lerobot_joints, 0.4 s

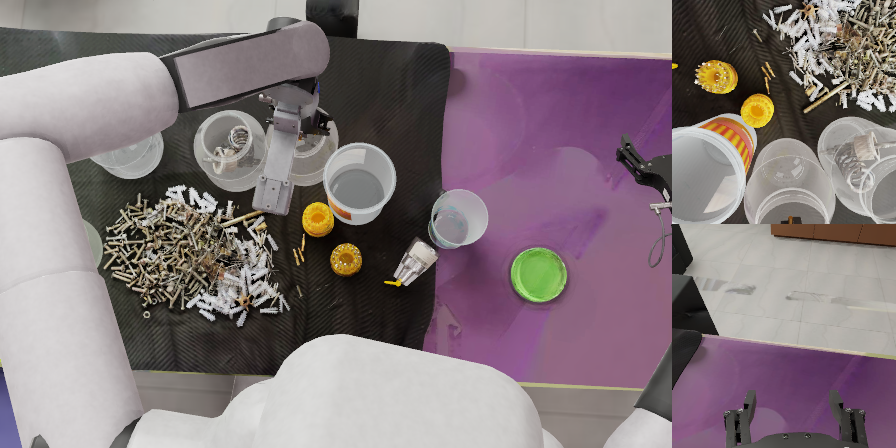R joints -9 8 22 -97 -11 28 41, 474 -316 217, 80 23 -56, 27 -96 0, 70. L joints -79 31 118 -76 29 -35 -48, 418 162 156, 0 0 -100, 3 100 0, 4. Camera 108 55 1270, 17 3 -99, 18 -98 0
{"right_j1.pos": -8.8, "right_j2.pos": 8.5, "right_j3.pos": 22.3, "right_j4.pos": -97.1, "right_j5.pos": -10.6, "right_j6.pos": 27.8, "right_j7.pos": 41.3, "right_grip.pos": 100, "left_j1.pos": -79.2, "left_j2.pos": 30.7, "left_j3.pos": 117.6, "left_j4.pos": -76.4, "left_j5.pos": 29.4, "left_j6.pos": -35.2, "left_j7.pos": -47.6, "left_grip.pos": 5}

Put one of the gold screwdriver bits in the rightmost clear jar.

{"right_j1.pos": -8.8, "right_j2.pos": 8.5, "right_j3.pos": 22.3, "right_j4.pos": -97.1, "right_j5.pos": -10.6, "right_j6.pos": 27.8, "right_j7.pos": 41.3, "right_grip.pos": 100, "left_j1.pos": -78.3, "left_j2.pos": 29.9, "left_j3.pos": 117.9, "left_j4.pos": -75.3, "left_j5.pos": 29.9, "left_j6.pos": -34.8, "left_j7.pos": -47.3, "left_grip.pos": 26}
